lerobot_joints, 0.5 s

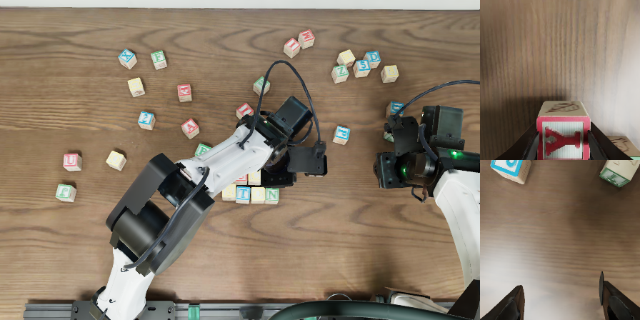R joints -9 79 49 -42 -6 -15, 290 -281 110, 32 5 -95, 12 -99 -1, 50. L joints -42 120 83 -39 15 47, 297 -80 42, 0 -34 -94, -100 2 0, 29. Camera 24 36 911, 33 -2 -94, 0 -100 2
{"right_j1.pos": -9.4, "right_j2.pos": 79.0, "right_j3.pos": 49.4, "right_j4.pos": -41.9, "right_j5.pos": -5.9, "right_j6.pos": -15.3, "right_grip.pos": 51, "left_j1.pos": -42.5, "left_j2.pos": 120.0, "left_j3.pos": 82.9, "left_j4.pos": -39.0, "left_j5.pos": 15.0, "left_j6.pos": 47.2, "left_grip.pos": 30}

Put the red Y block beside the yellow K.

{"right_j1.pos": -9.4, "right_j2.pos": 79.0, "right_j3.pos": 49.4, "right_j4.pos": -41.9, "right_j5.pos": -5.9, "right_j6.pos": -15.3, "right_grip.pos": 52, "left_j1.pos": -41.9, "left_j2.pos": 121.7, "left_j3.pos": 82.9, "left_j4.pos": -39.4, "left_j5.pos": 14.6, "left_j6.pos": 46.9, "left_grip.pos": 24}
